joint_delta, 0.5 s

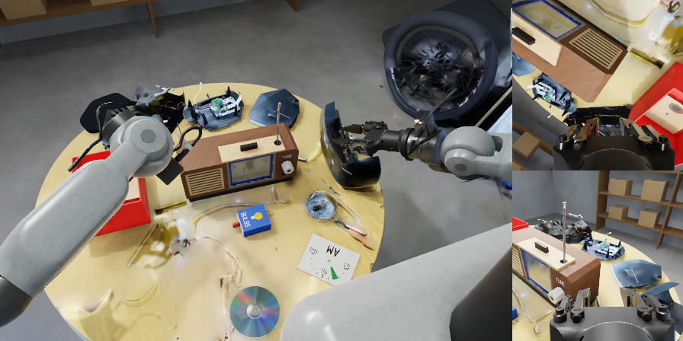R joints -19 9 -43 111 68 -2 2, 549 -229 194, 76 47 -45, 56 -82 9, 46. L joints -12 -32 48 -107 44 -5 61, 599 224 239, 62 -8 -78, -36 85 -38, 33. Camera -6 195 891, 58 -20 -79, -33 -94 0

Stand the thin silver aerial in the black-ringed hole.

R500500500500500500500501 L548706339463329491533501
